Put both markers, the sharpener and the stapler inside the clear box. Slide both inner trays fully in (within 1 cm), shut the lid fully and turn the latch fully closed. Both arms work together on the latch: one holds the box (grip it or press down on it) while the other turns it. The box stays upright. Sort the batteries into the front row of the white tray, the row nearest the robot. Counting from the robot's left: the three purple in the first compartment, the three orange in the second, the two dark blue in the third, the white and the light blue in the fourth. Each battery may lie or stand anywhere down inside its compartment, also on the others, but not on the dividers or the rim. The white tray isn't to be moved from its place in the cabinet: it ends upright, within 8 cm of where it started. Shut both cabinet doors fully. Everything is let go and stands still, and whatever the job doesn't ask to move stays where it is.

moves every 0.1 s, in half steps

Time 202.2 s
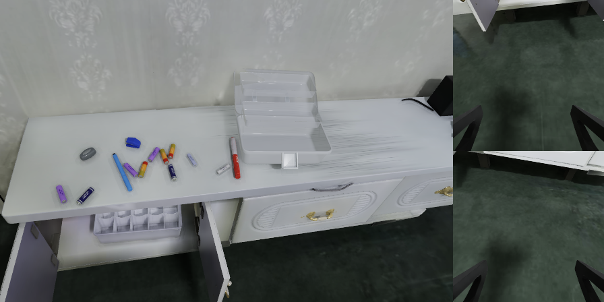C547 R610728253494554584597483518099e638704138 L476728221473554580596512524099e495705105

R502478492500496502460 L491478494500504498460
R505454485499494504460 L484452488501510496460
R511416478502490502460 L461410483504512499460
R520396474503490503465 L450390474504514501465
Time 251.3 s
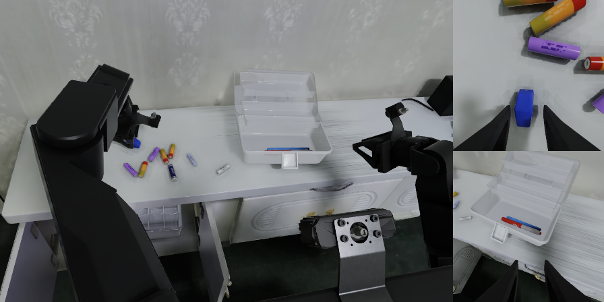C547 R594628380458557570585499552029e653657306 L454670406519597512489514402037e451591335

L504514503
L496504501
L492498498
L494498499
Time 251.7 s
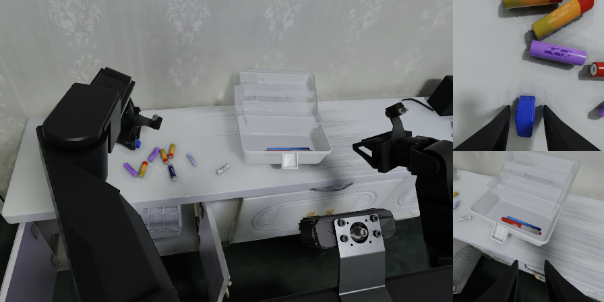C547 R594628380458557570585499552029e653657306 L454672406520597512489514402037e452593336

L496498499
L496496499
L496496499
L496498499
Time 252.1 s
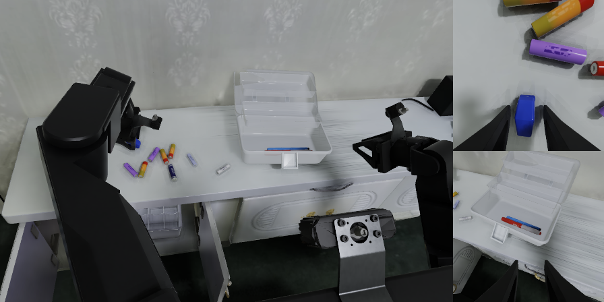C547 R594628380458557570585499552029e653657306 L454672406519597512489514402037e452593336

L498496500
hold
hold
L500496502
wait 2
L498498500500500500463
L500498500500500500463
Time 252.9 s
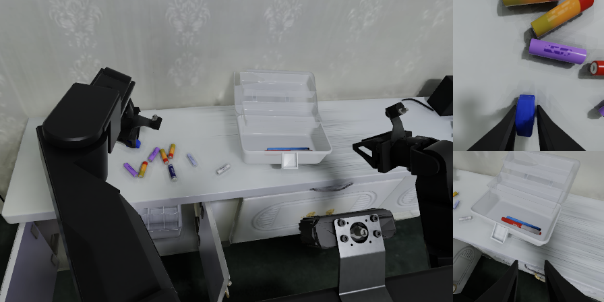C547 R594628380458557570585499552029e653657306 L454672406519597512489514402019e452593336

L500498500500500500478
L500498500500500500485
L500498500500500500485
L500498500500500500485
L498472500
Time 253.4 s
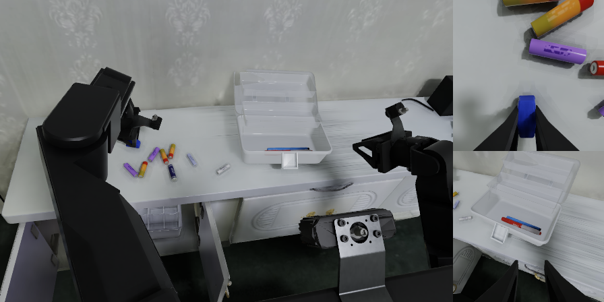C547 R594628380458557570585499552029e653657306 L454672406519598511489513401016e451592336

L498446500
L507420504502494498490
L513406505504488499490
L536432501505480495490
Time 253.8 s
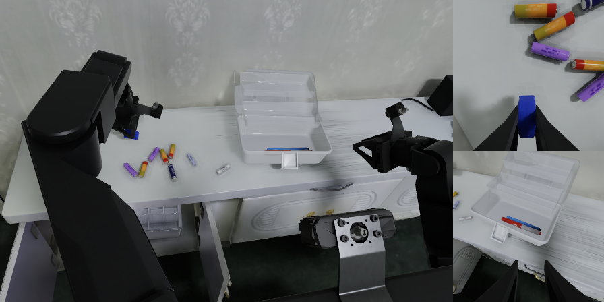C547 R594628380458557570585499552029e653657306 L455660405515598512497512401016e448588334

L554458497503474495490
L573480492500466488490e461544474
L571504482496458491490e464528474
L555502472491452504490
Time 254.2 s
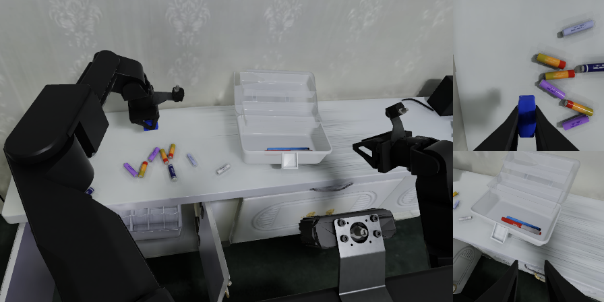C547 R594628380458557570585499552029e653657306 L468653406516597518529513405016e441593329

L572498466494458501490
L595496466495460495490
L603494466495464495490
L602488470495462495490
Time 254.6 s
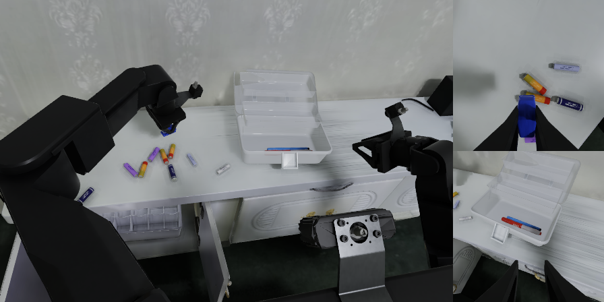C547 R594628380458557570585499552029e653657306 L481652402509598520563510423016e438596326

L601484474497460493490
L609482476498460491490e530488524
L616484473498462491490e544478534
L601480476498464500490
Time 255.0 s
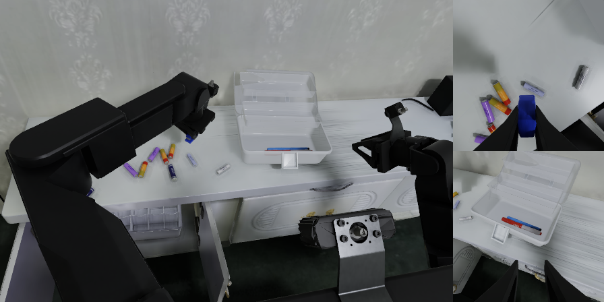C547 R594628380458557570585499552029e653657306 L497651398505598520588505452016e444596331

L602466480500462498490
L606472483499458496490
L611474488499460494490e590466549
L617478506499462496490e610460551
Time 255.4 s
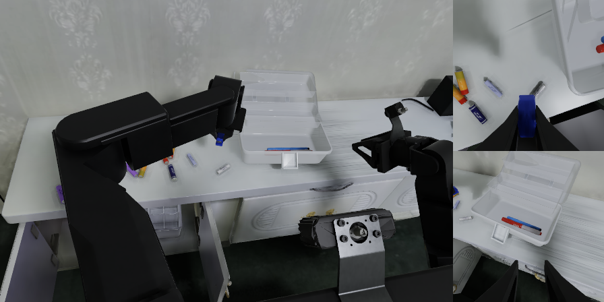C547 R594628380458557570585499552029e653657306 L516648395502598518599501485016e458594339

L611478525502462502490
L603496534500466498490
L583510535498472498490
L548534532496478497490e578504516
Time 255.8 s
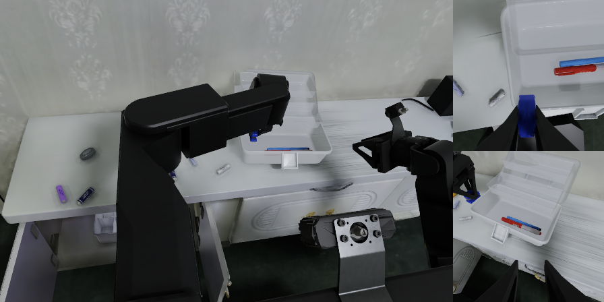C547 R594628380458557570585499552029e653657306 L537647401499598519600500504016e480592346

L527560528496482497490e557520510
L502576519497490504490
L495586513496494501490
L497574505
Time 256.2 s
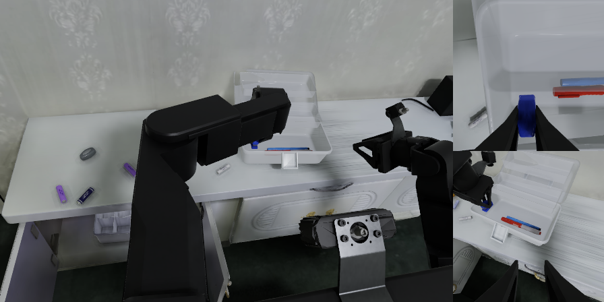C547 R595628380458557570586499552029e653657305 L538661405498598518600500509016e487598347

L499556504
L503534507
L503528505
L502518500
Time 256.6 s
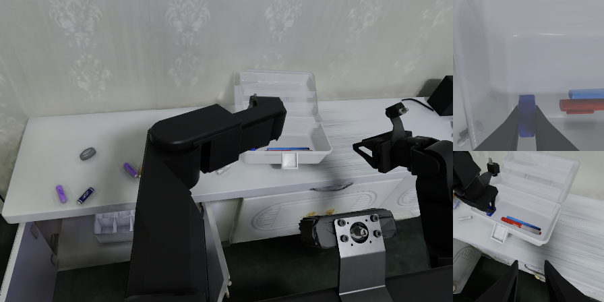C547 R595628380458557570585499552029e653657305 L538667406498598518599500510016e488602347

L502512498
L502506498
L502504498
L504504499
L504504499
L505504497
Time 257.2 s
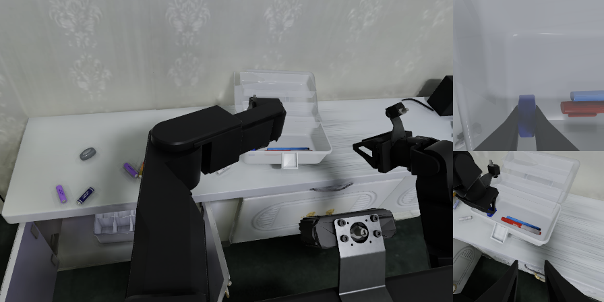C547 R595628380458557570585499552029e653657305 L538668406498598518599500510016e489603347

hold
hold
hold
hold
L500498500500500500514
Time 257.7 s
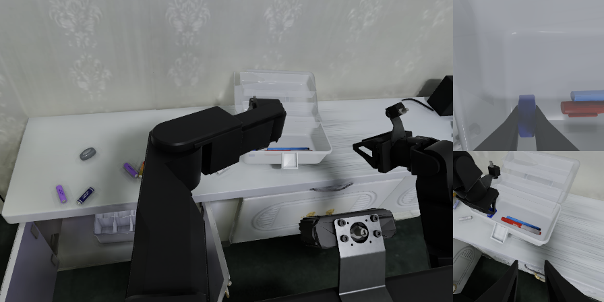C547 R595628380458557570585499552029e653657305 L538668406498598517599500510016e489603347

L500498500500500500510
L500498500500500500509
hold
hold
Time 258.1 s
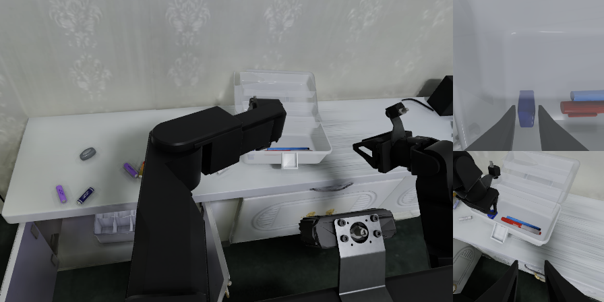C547 R595628380458557570585499552029e653657305 L538668406498598517599500510025e489603347

hold
L500482498
L501466494
L501444494
L503422496
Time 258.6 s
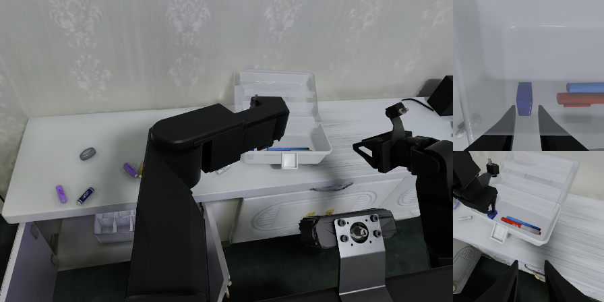C547 R595628380458557570585499552029e653657305 L539664404497599516599501511025e488600347

L495408497506502499515
L487408493504502499515
L463424490502508498509
L445438491502512498500
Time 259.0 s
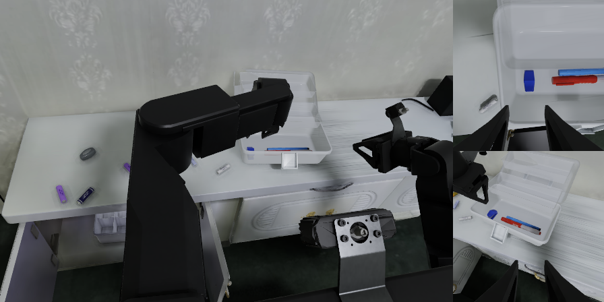C547 R595628380458557570585499552029e653657305 L536650402498598517600500508040e482591346

L416468489502514498500e410456480
L402482490502516500500e401464474
L376486489503520505500
L364492485502522500500
